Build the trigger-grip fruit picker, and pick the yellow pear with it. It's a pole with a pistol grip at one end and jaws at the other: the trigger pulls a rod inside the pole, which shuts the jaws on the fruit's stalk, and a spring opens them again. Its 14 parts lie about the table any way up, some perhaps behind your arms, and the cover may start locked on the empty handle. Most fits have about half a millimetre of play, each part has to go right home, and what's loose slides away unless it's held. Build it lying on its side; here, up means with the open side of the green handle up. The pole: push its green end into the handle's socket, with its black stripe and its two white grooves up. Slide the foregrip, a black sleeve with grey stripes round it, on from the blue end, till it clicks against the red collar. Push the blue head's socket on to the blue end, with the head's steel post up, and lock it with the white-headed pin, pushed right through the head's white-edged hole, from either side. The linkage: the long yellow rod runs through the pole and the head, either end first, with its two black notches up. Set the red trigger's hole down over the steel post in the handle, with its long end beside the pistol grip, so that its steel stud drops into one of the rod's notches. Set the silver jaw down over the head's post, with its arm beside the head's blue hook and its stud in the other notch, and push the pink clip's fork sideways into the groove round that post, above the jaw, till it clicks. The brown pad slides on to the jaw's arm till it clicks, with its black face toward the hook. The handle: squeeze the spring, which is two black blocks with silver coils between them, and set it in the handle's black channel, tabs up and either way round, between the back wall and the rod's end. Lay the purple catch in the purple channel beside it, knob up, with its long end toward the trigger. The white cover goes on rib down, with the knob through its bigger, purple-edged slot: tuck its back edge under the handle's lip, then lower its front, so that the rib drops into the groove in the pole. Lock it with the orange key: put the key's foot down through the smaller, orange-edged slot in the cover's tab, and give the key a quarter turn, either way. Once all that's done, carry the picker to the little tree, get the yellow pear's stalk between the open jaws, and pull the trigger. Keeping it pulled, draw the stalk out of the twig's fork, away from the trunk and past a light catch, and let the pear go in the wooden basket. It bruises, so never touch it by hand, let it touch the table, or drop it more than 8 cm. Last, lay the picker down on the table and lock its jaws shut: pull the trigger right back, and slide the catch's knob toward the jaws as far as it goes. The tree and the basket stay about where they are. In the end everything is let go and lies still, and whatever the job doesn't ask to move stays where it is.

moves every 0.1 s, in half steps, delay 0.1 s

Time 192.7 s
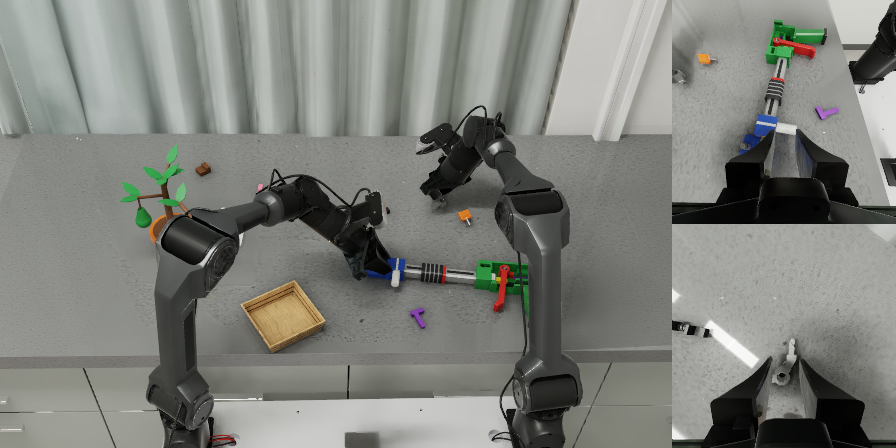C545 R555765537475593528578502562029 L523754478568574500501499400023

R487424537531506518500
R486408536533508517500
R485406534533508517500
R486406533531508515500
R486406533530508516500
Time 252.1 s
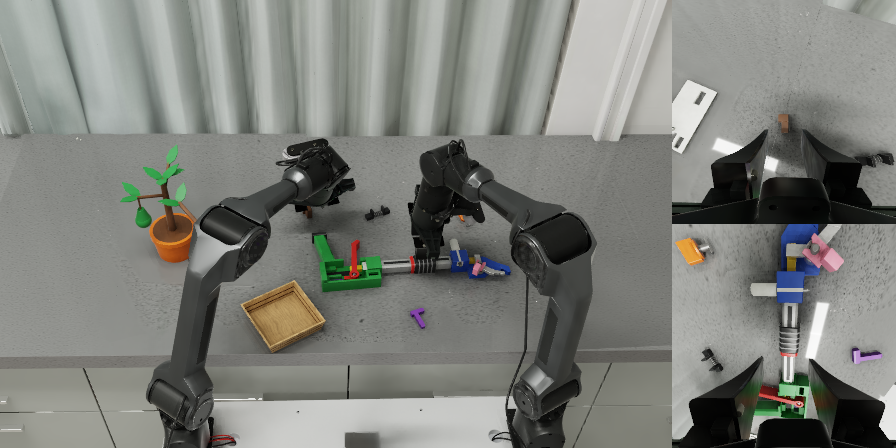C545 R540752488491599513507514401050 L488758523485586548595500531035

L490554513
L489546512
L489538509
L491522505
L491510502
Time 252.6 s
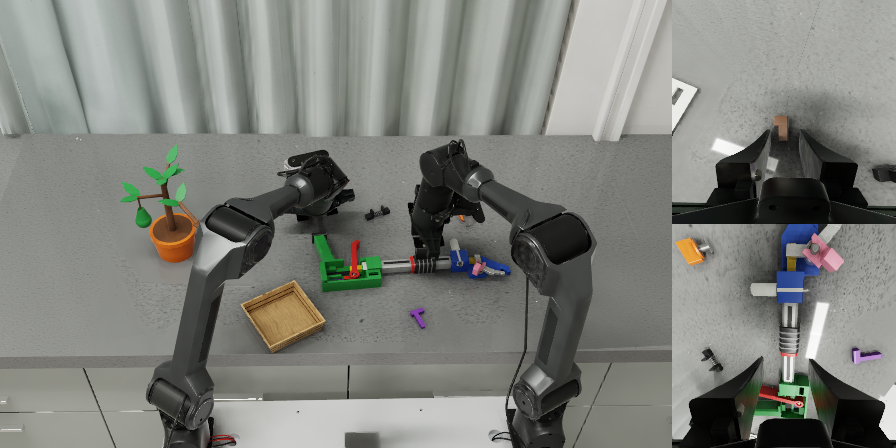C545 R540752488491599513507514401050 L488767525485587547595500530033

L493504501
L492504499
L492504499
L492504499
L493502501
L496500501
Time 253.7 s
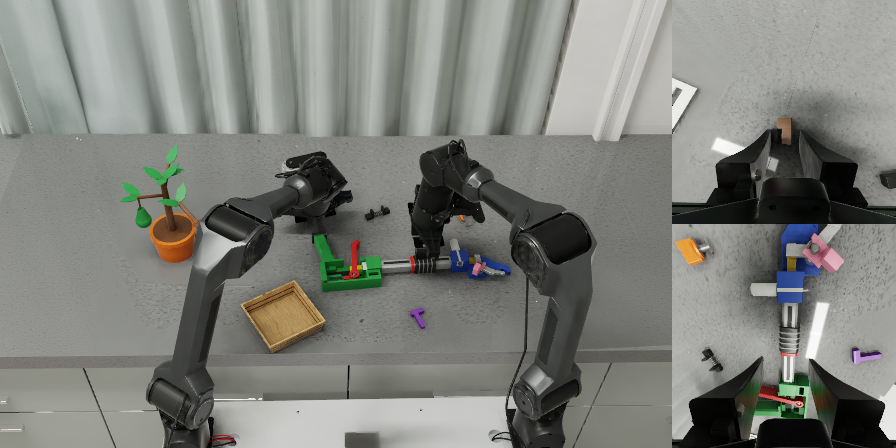C545 R540752488491599513507514401050 L487768525484587547595500531025

L500500500500500500483
L500500500500500500491
L500500500500500500491
L500500500500500500491
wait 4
R500500500500500500486 L502478499500504500491
R500500500500500500486 L503458500501506502491
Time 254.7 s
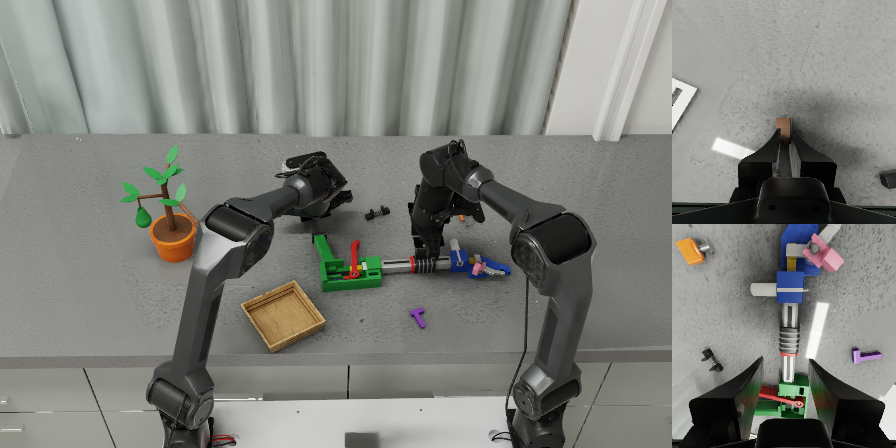C545 R540752488491599513507514401046 L487768525484587547595500531010

R500500500500500500492 L518448500507528502491
L533444498513546500491
L547444496520566501491
L559448495527578503491
L565448489535582504491
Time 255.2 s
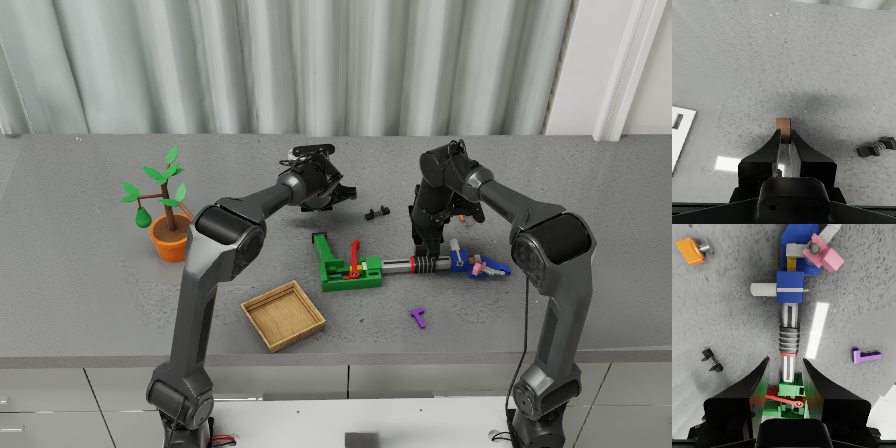C545 R540752488491599513507514401036 L491760525496584554600501506010

L568444484541584505491
L569438475548582504491
L570432468554580504491
R490496495499490508500 L568424460561576503491
R479494491497478515500 L565418452565572502491
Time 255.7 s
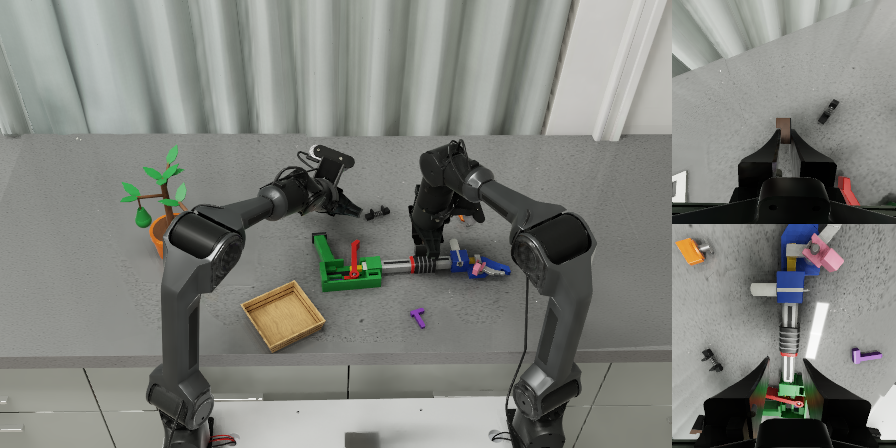C545 R540752488491599513508514401036 L500752520525569568587515452010

R461482486501462528500 L557412446569566501491
R449474483504452539500 L550408441574564503491
R440452486513442549500 L540414436575556501491
R431436488521436556500 L532420433575550499491
R431420496534438558500 L522432439569538494491
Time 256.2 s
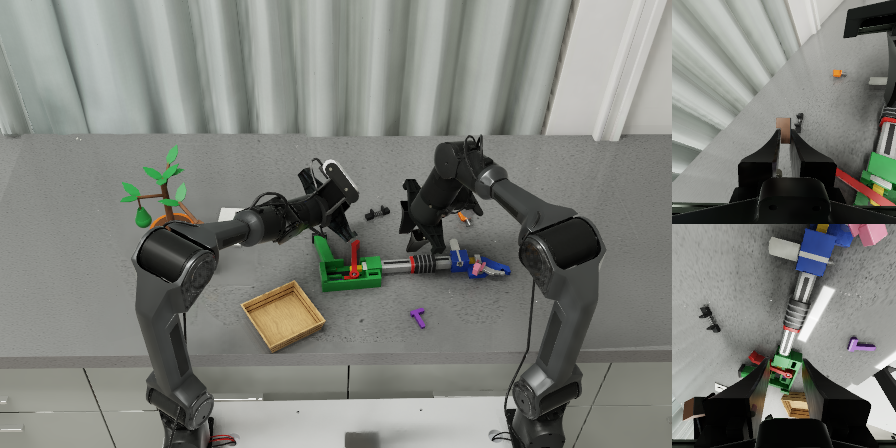C545 R533746486466594510532521408036 L507740508554542573555549432010

R432410503544442560500 L514442443565530489491
R442414513548452556500 L506458455555520487491
R449422517550460552500 L501472465548514485491
R454442521545472543500 L500496484531506484491
R457458524540482537500 L500514500520500483491
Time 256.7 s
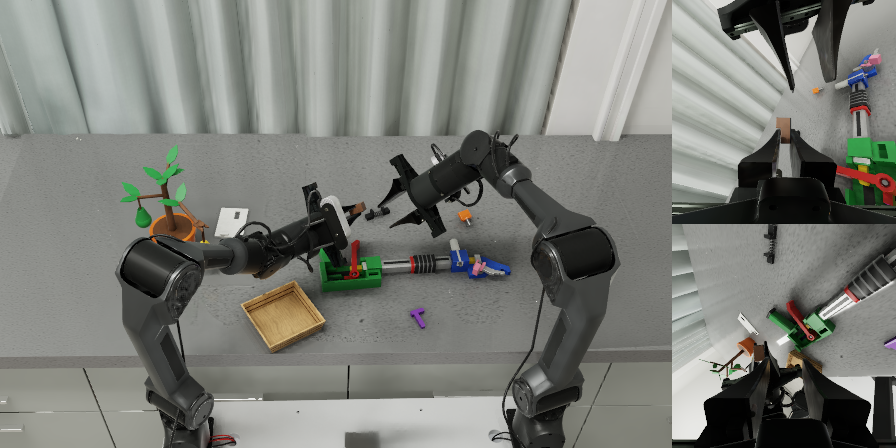C545 R524731488433573515549559435036 L509737495570518569537574443010

R454490521526492528500 L500508513510496484491
R450514519514496520500 L499498517504494483491
R461514513505500515500 L499486517504494483491
R470508508499500511500 L499482517504494483491
R477502504496502511500 L499484517503494485491
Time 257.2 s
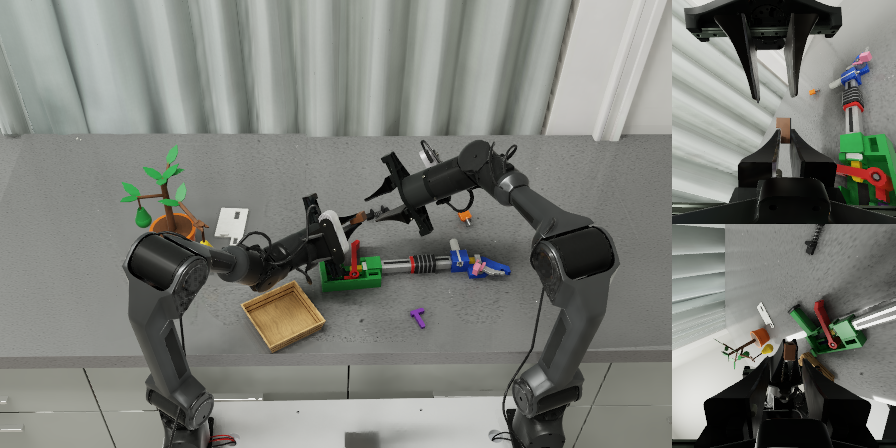C545 R518731491425563521547573450036 L509740493572514568536576446010

R483498504496502511500 L499484517501494483491
R483498504496502511500 L499484514501494486491
R481498503496502511500 L501484510502496490491
R486498502497502508500 L500486506502498493491
R491498502497502505500 L503490503
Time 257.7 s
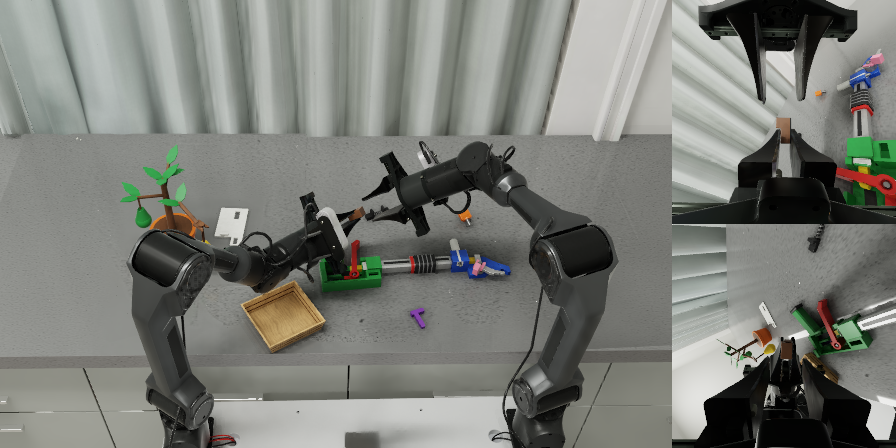C545 R517731491424561521544574449036 L508739495570511570542574447010

R494498500 L503494500
hold
hold
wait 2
R490508503
R478516505
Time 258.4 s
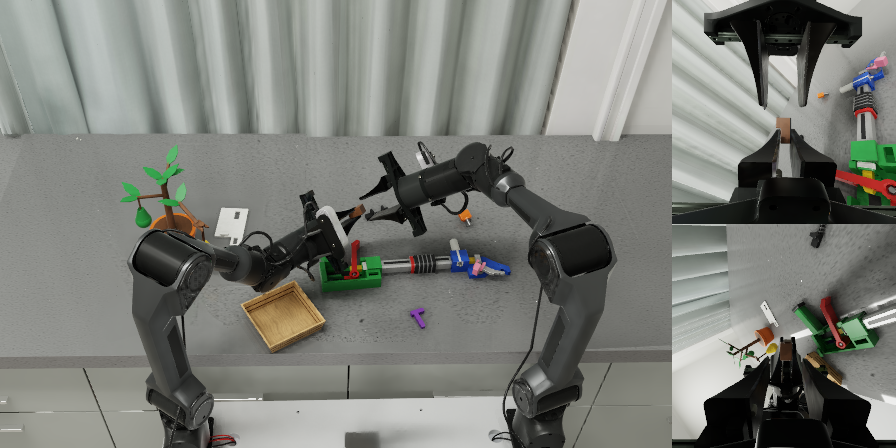C545 R516731491423560521543574448036 L509738496570509571543574448010

R472522508
R471522509
R481514506
R491504502
R498498501
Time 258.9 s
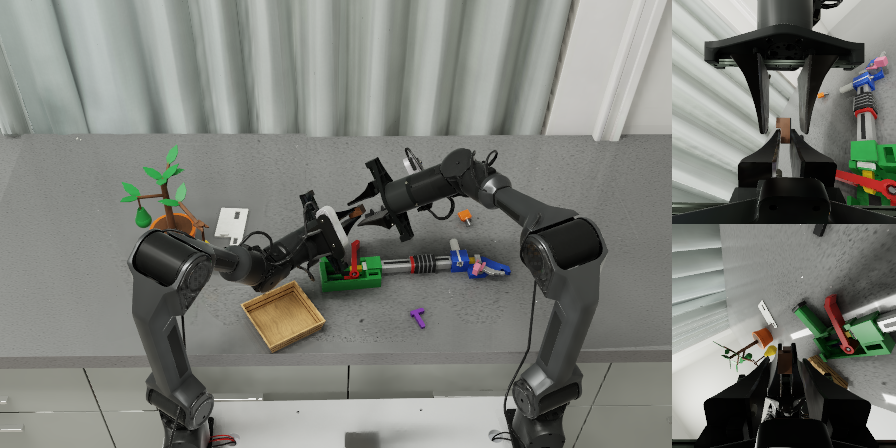C545 R510735492423560520543573447036 L509738496570509571543574448010

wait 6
R503496503
R504496505
R504498505
R504498505
R503498503
hold
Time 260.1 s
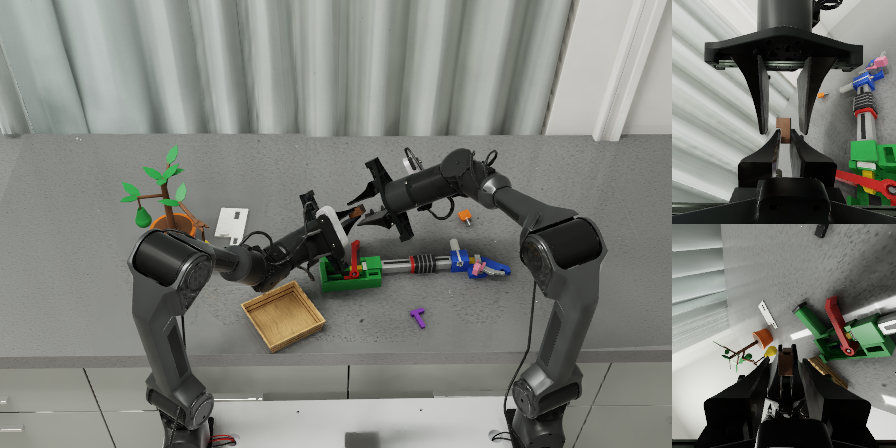C545 R510735493423560521543574448036 L509738496570509571543574448010

hold
hold
hold
hold
hold
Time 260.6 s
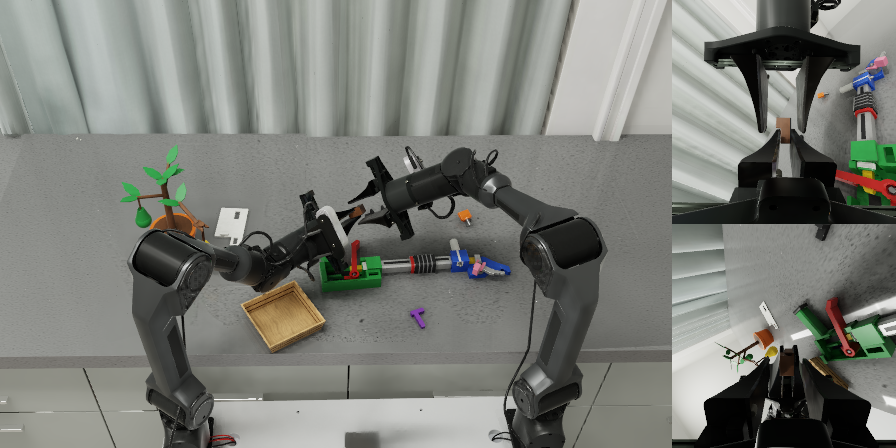C545 R511735493423560521543574448036 L509738496570509571543574448010

R499500498500500500464
R499500498500500500464
R500500500500500500480
R500498500501500502485
R500498500501500502485
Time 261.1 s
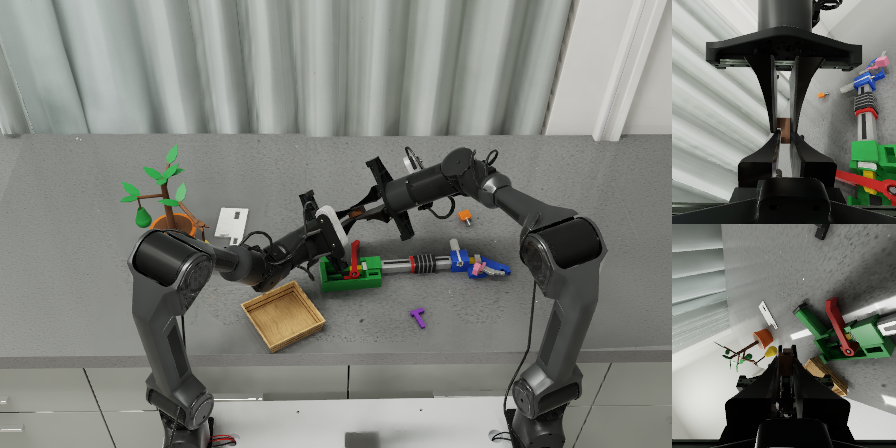C545 R511735493423560521543574448015 L508738496570509571543574448010

R500500500500500500485
hold
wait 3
L500500500501500502533
L500500500500500500533
L500500500500500500524
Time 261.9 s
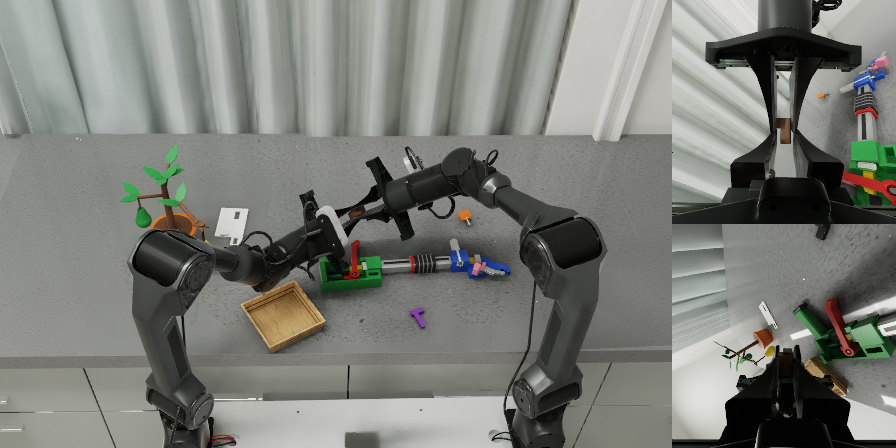C545 R511735493423560521543574448015 L509738496570509571543574448027

L498500501500500500505
hold
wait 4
L489500494
L480498486
L471498475
